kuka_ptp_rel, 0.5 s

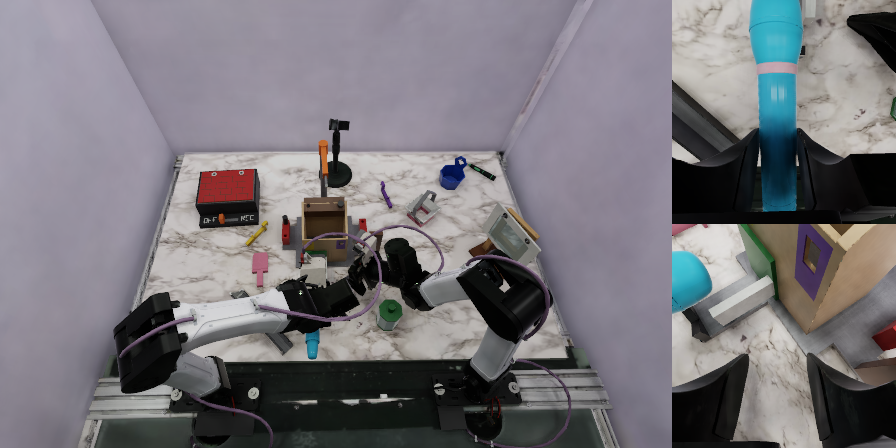R joints 35 101 33 41 -20 -10, 303 -21 39, 48 77 -43, 85 -53 -1, 57. L joints -67 82 53 -46 -31 -64, 167 81 86, 56 0 -83, 3 -100 1, 34. Camera -158 45 954, 56 -2 -83, -2 -100 2

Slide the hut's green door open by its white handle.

R: PTP_REL {A1 -0.05, A2 -0.19, A3 -0.14, A4 -0.12, A5 -0.13, A6 0.01}
R: GRIP(57.7)
L: PTP_REL {A1 2.16, A2 2.48, A3 0.76, A4 3.07, A5 1.23, A6 2.88}
L: GRIP(0.0)
